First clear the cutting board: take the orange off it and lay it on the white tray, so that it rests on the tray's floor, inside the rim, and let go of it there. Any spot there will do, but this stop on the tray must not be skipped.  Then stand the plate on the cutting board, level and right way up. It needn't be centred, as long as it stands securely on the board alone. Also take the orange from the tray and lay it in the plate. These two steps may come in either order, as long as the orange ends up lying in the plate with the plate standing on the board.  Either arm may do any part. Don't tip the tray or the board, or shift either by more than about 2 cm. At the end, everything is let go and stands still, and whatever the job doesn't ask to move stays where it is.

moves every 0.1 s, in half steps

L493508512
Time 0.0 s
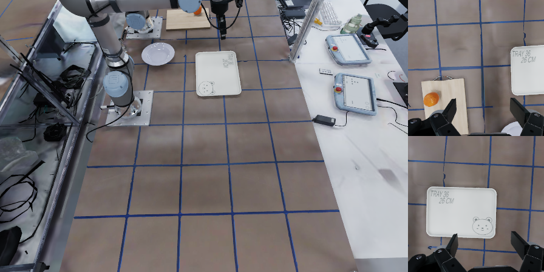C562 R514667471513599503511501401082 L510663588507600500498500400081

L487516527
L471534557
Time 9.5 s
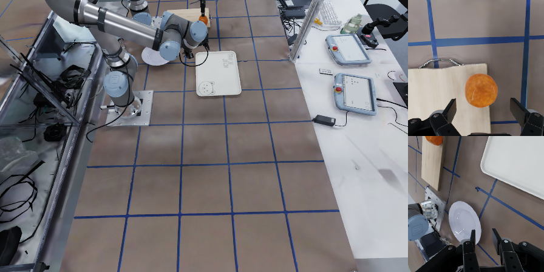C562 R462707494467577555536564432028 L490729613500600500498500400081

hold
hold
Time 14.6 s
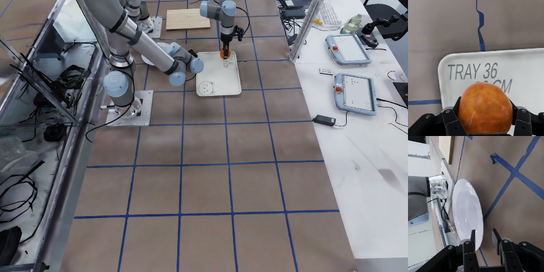C562 R439739507444552565534586461028 L526744523500600500498500400062

R496504503 L501508494
L500506496
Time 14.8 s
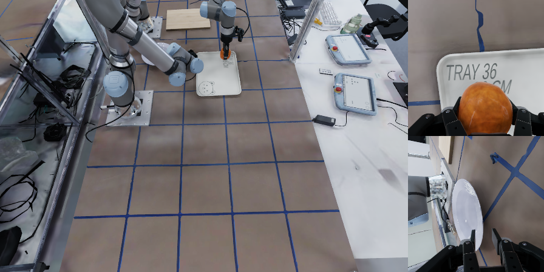C562 R438740507444551565534586461028 L526744523500600500498500400062

L499504497
hold
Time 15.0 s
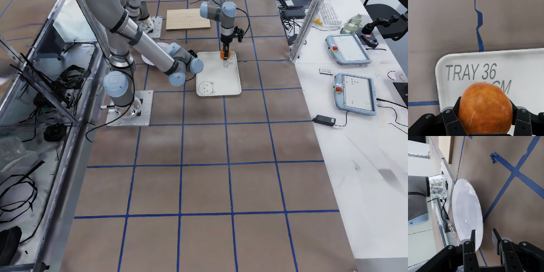C562 R438740507444551565534586462028 L526744522500600500498500400062

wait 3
R493514508 L501504503
R485526515 L499510502
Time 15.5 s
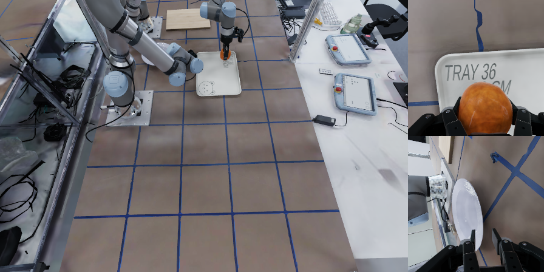C562 R438740507444551565534586462028 L526745522500600500498500400062

R474540527 L499516502
R465548536 L499520502
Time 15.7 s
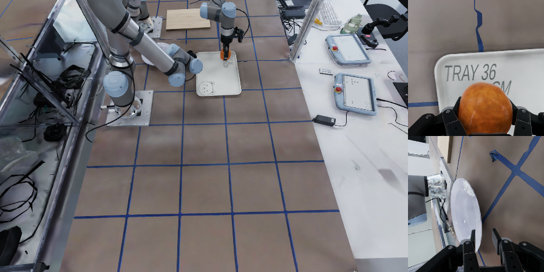C562 R437742509444551565534586462028 L526745522500600500498500400062

R456546547 L499524502
R450540555 L499524502
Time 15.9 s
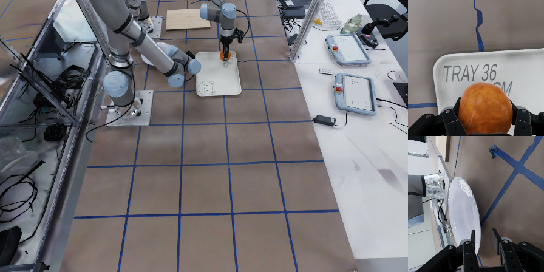C562 R434745511444551565534586462028 L526747522500600500498500400062

R453530554 L499524502
R454522550 L499524502
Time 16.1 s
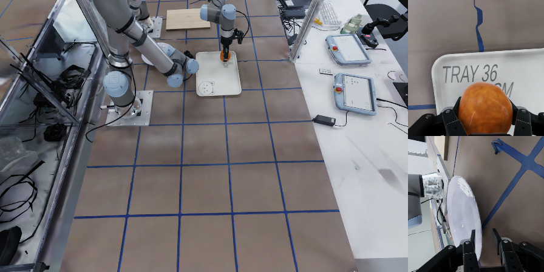C562 R431747515444551565534586462028 L526748522500600500498500400062

R464514542 L499522502
R470510534 L499518502
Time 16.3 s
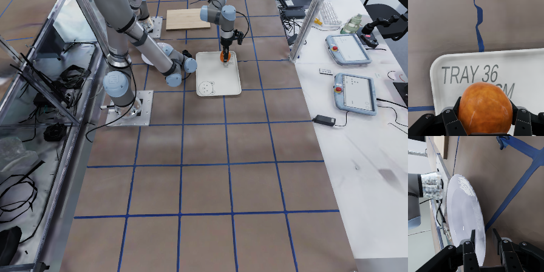C562 R429748517444551565534586462028 L526749522500600500498500400062

R480506524 L499514502
R488502514 L499508502
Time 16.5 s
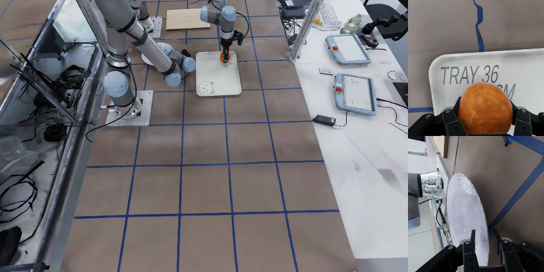C562 R427749519444551565534586462028 L526750522500600500498500400062

R493502508 L499506502
R496500503 L499504502
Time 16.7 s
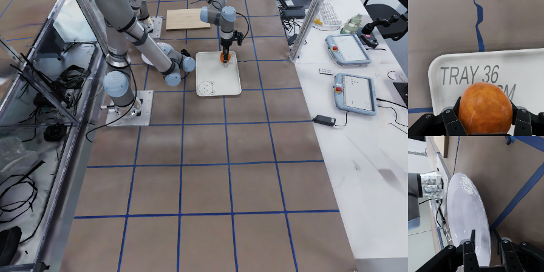C562 R427749520444551565534586462028 L526750522500600500498500400062

hold
hold
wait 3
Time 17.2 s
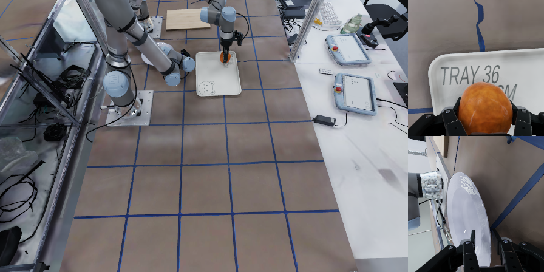C562 R427749520444551565534586462028 L526751523500600500498500400062

R502500501500500500473 L500500500500500500520
R502500501500500500473 L500498500500500500520
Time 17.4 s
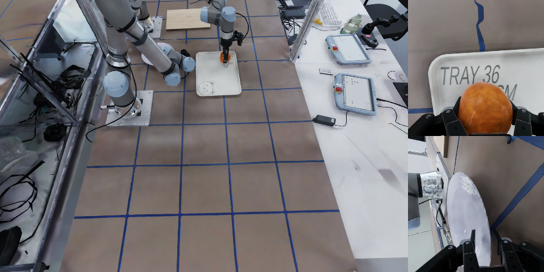C562 R427749520444551565534586462028 L526751523500600500498500400062

R502500501500500500473 L500498500500500500520
L500498500500500500520
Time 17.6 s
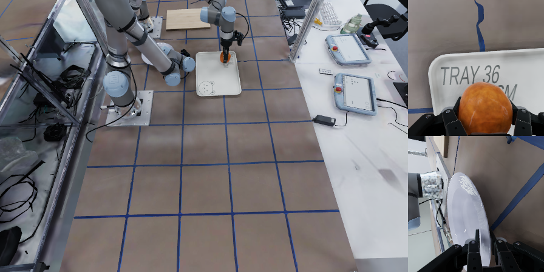C562 R427749520444551565534586462014 L526751523500600500498500400068

R502498501500500500486 L500498500500500500520
R500500500498500499488 L500498500500500500507
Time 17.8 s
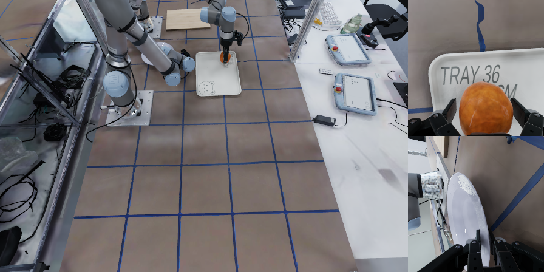C562 R427749520444551565534586462013 L526751523500600500498500400081

R500482500498500499488 L500480500
R500466500500500500488 L500464500
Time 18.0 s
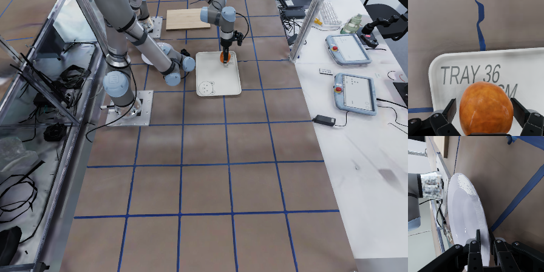C562 R427748520444551565534586461012 L525750523499600500498500400081

R504428505500502500490 L501440498
R510398507 L503420499
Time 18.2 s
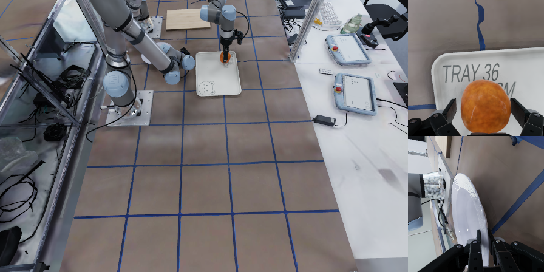C562 R427745520444551565534586461009 L525747523499600500498500400081

R535376544500518500490 L503408499
R559366575500532500493 L501402498
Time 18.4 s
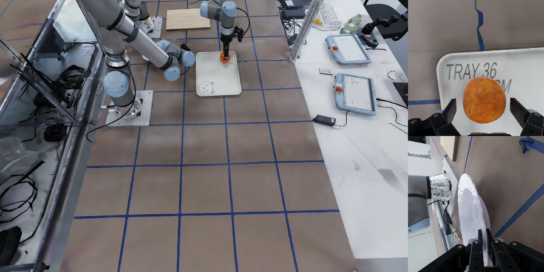C562 R428738522445552566533586460007 L525742523499600500498500400081

R580384616500544500494 L501416498
R594406646500550500494 L501430498
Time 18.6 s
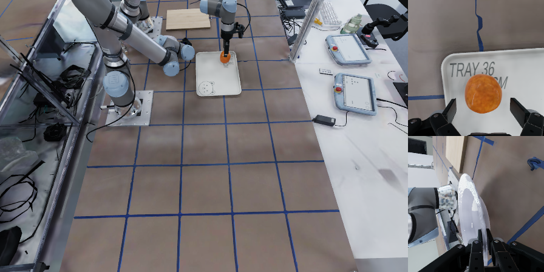C562 R433731528451552570529585457007 L525737523499600500498500400081

R592434657500550500494 L501452498
R585454662502548501494 L501470498
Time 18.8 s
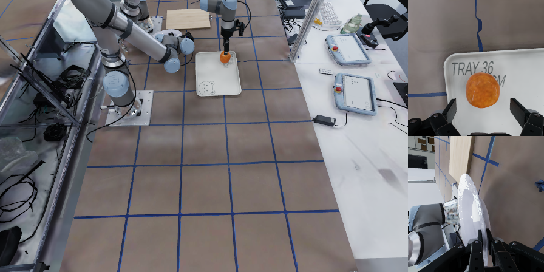C562 R439726537460553575525585454007 L525734523499600500498500400081

R574470661502544501494 L501482498
R566480659504544502494 L502490496
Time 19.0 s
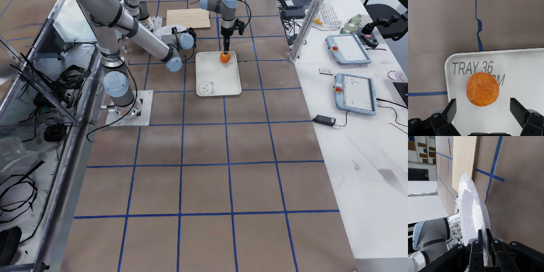C562 R444725547467553578520585451007 L525733523499600500498500400081

R561488668503544499494 L502494496
R557494676503546499494 L501496498
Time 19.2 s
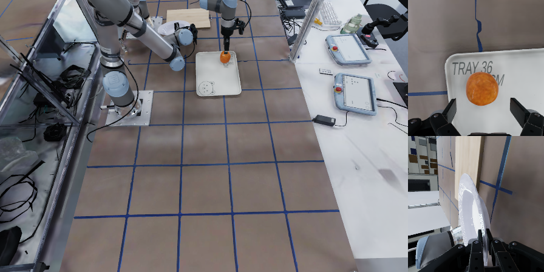C562 R448724557474553581516585450007 L525732523500600500498500400081

R553502692503550499494
R549506707503554499494
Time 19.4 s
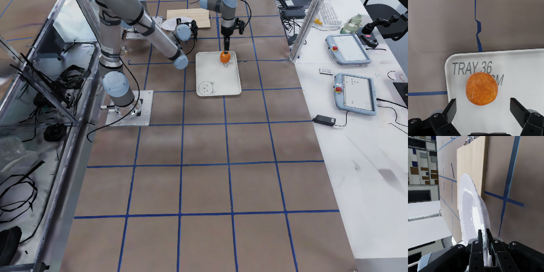C562 R452724568483553583511585448007 L526732523500600500498500400081

R539510717504558500494
R531514724504558500494
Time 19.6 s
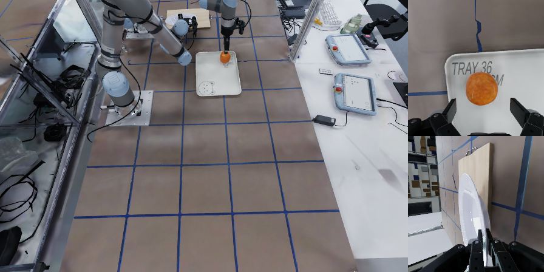C562 R455725581493553584505585447007 L526732523500600500498500400081

R519520713504554500494
R508524700504550500494
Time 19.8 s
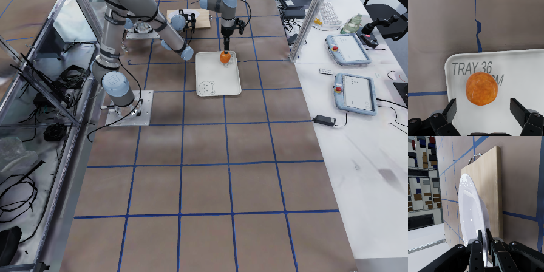C562 R456726594503553585499585447007 L526732522500600500498500400081

R499530666504536502494
R492534637502524501494
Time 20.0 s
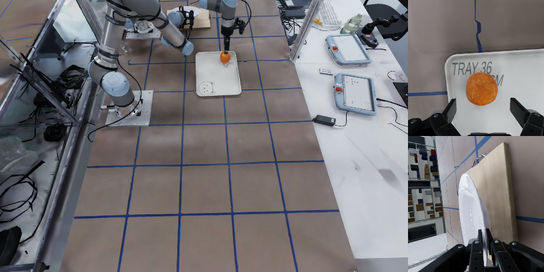C562 R456728605510552585494585448007 L526732522500600500498500400081

R491536595502512501494
R492534564502506501494
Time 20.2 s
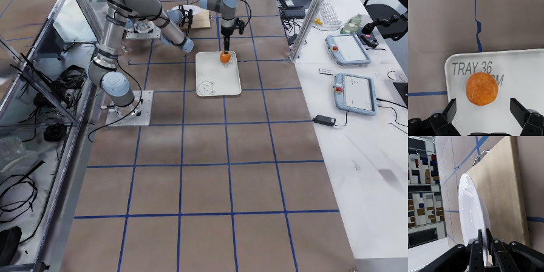C562 R456730611513552585493585449007 L526732523500600500498500400081

R496526537
R498518520
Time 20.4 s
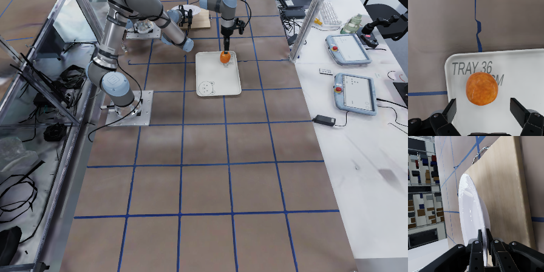C562 R455732614513552585492586449007 L525732523500600500498500400081

R500510509
R500506504
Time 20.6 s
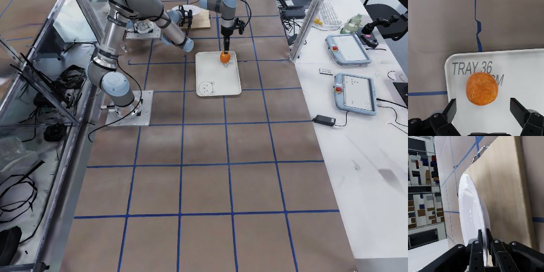C562 R455732615513551585492586449007 L525732523500600500498500400081

hold
hold
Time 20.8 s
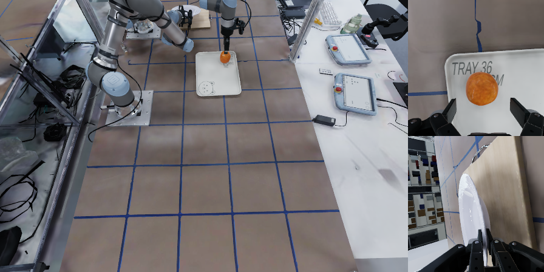C562 R455733615513551585492586449007 L525732523500600500498500400081

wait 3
R501506498
R501514498
R501520498
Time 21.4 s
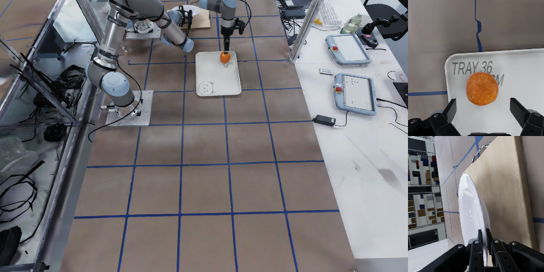C562 R455733615513551585492586449007 L525732523500600500498500400081

R501528498
R501528498
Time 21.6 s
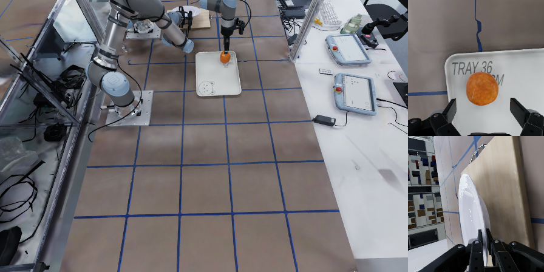C562 R455735615513551585492586449007 L525732523500600500498500400081

R500528500
R502524501
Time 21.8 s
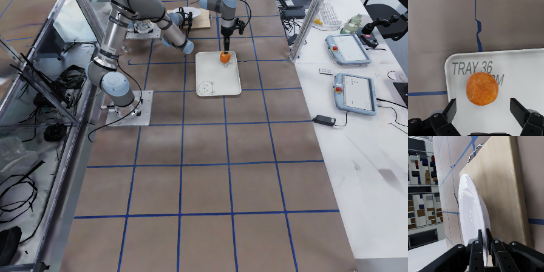C562 R455737615513551585492586449007 L525732523500600500498500400081

R502518501
R502512501
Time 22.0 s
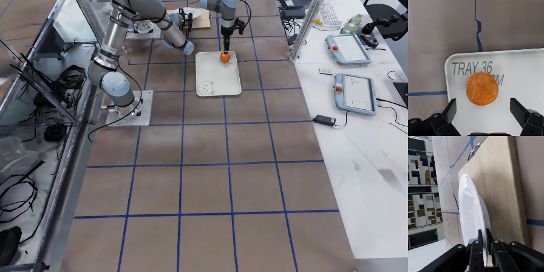C562 R455738615513551585492586449007 L525732523500600500498500400081

R502508501
R501506498
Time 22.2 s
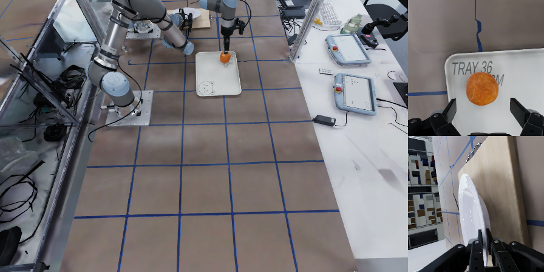C562 R455738615513551585492586449007 L525732523500600500498500400081

R501504498
R501504498
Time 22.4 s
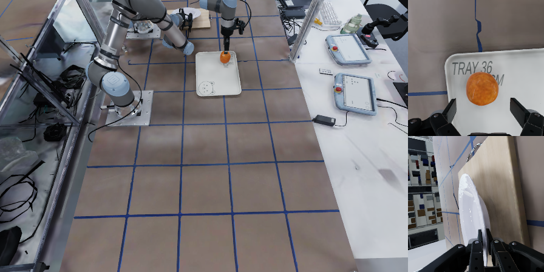C562 R455738615513551585492586450007 L525732523500600500498500400081

R501504498
R501504498
R501504498
R501506498498500499521 L502508496
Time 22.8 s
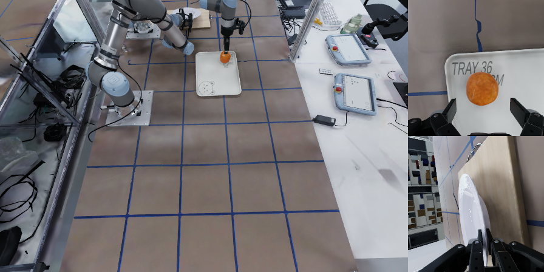C562 R455738615513551585492586450007 L525732523500600500498500400081

R499510497498500499521 L503518495
R500516496498500499521 L503528495
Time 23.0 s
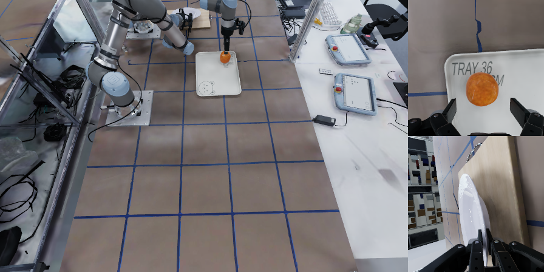C562 R455738615513551585492586449012 L526733522500600500498500400081

R499522493497500501521 L503534495
R499524493500500500510 L500538496
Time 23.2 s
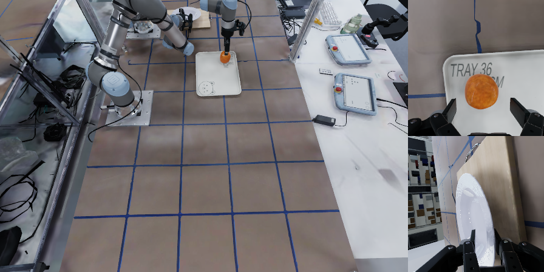C562 R455739615513551585493586449028 L526735522500600500498500400081

R498526492 L498542499
R498528492 L496544500
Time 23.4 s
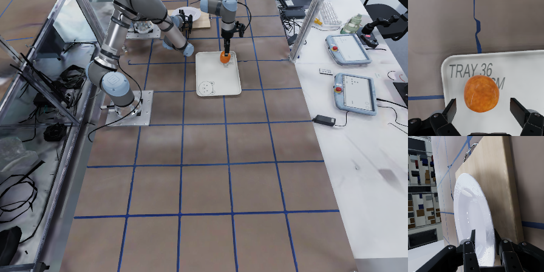C562 R455741614513551585493586449028 L526737522500600500498500400081

R498528492 L496544500
R499524493 L496544500
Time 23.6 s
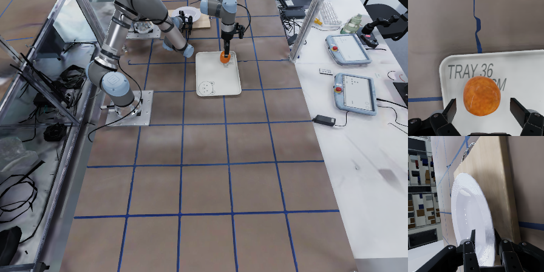C562 R455742614514551585493586449028 L526739522500600500498500400081

R499520493 L497544501
R498510483 L497544501
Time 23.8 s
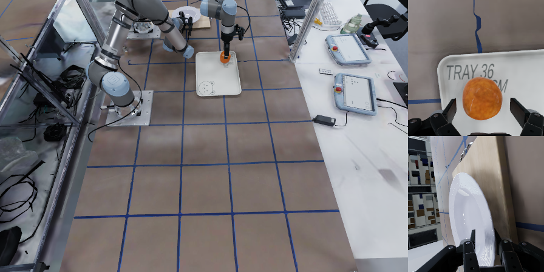C562 R455744614514551585493586449028 L526742522500600500498500400081

R495504475 L498544499
R492492443 L497544501
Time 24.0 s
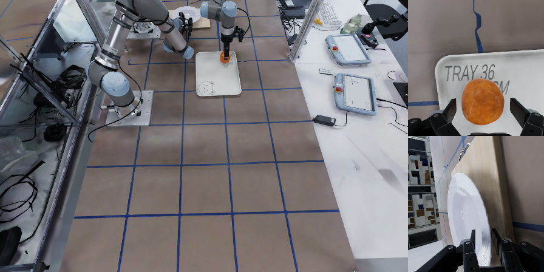C562 R455744612513551585492586449028 L526744522500600500498500400081

R488480418 L497544501
R483466388 L497542501
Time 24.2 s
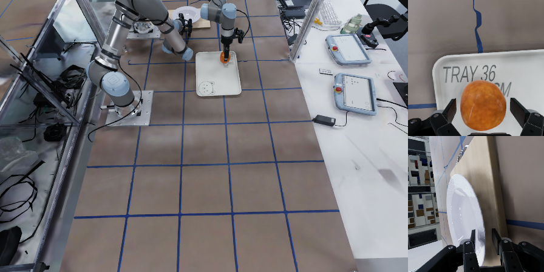C562 R454744608513551585492586449028 L526747522500600500498500400081

R480458369 L497538501
R480456373 L497528501
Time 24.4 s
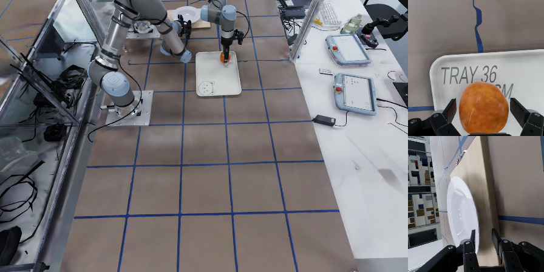C562 R453742601513551585492586449028 L526749522500600500498500400081

R480456382 L497518501
R483462409 L497512501
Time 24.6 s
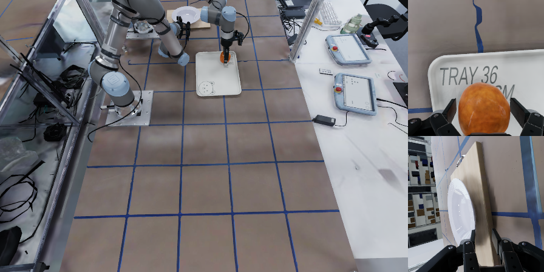C562 R452739593513551585492586449028 L526750522500600500498500400081

R487470432 L497508501
R493478455 L497504501
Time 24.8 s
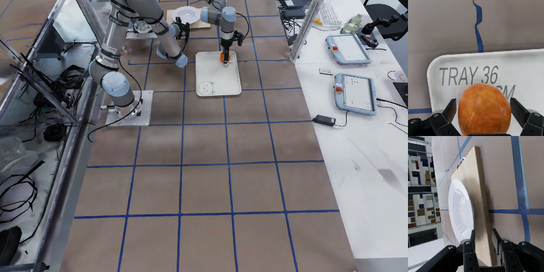C562 R451737589513551585492586449028 L526751522500600500498500400081

R496486473
R499492486
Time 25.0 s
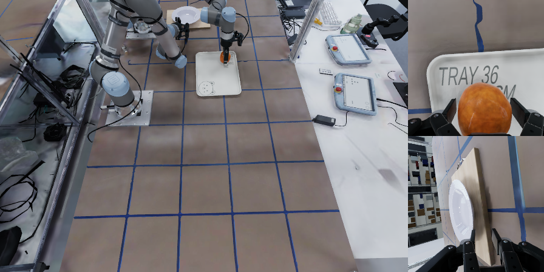C562 R451736587513551585492586449028 L526751522500600500498500400081

R499494493
R499496497
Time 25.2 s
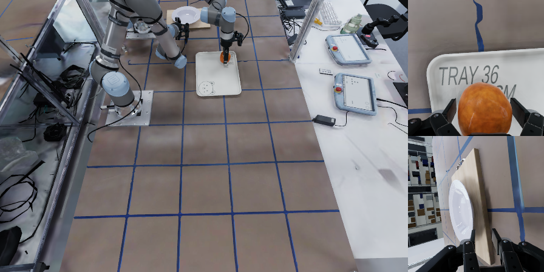C562 R451736586513551585492586449028 L526751522500600500498500400081

R499496497
hold
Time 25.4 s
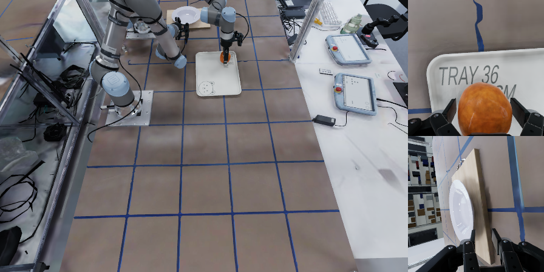C562 R451736586513551585492586449028 L526751522500600500498500400081

hold
hold
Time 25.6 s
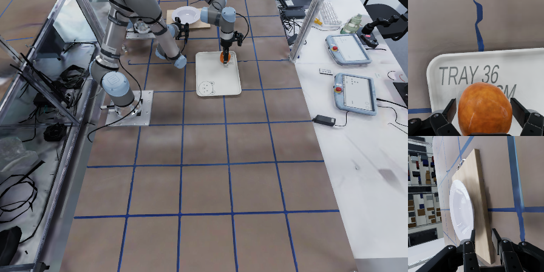C562 R451736586513551585493586449028 L526751522500600500498500400081

hold
hold
L501498498500500500460
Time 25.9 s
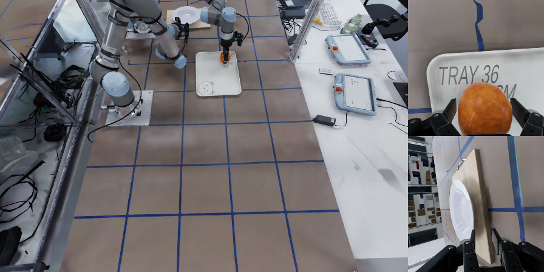C562 R451736586513551585493586449028 L526751522500600500498500400081

L501498498500500500460
L501498498500500500460
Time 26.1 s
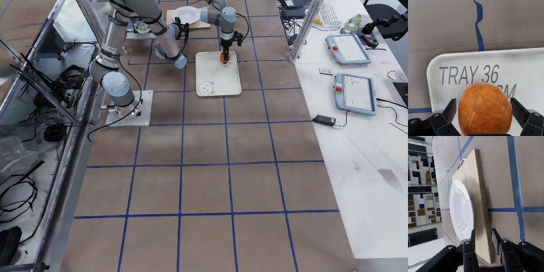C562 R451736586513551585492586449028 L526751522500600500498500400078

hold
L501500498500500500460
